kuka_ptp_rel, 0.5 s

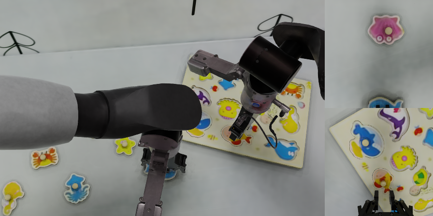R joints 97 26 -128 -80 103 57 1, 448 -147 57, 0 0 -100, 76 -65 0, 21. L joints -92 8 127 -83 10 -22 -51, 375 19 21, 0 1 -100, 17 99 1, 11. Camera 115 21 847, 44 0 -90, 0 -100 0

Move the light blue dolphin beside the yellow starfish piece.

R: GRIP(20.9)
L: PTP_REL {A1 1.01, A2 0.13, A3 -0.95, A4 0.43, A5 6.45, A6 -6.13, A7 1.54}
L: GRIP(0.0)
